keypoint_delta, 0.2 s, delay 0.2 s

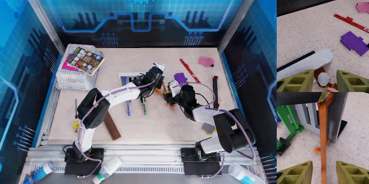R 158 870 489, -50 49 71, 82 0 58, 27. L 104 809 560, 38 56 74, 89 -1 -46, 27. Camera 970, -1 87 49, 100 1 0

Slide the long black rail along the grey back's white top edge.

R511498483496509488502511494 L488455479511487502501500501
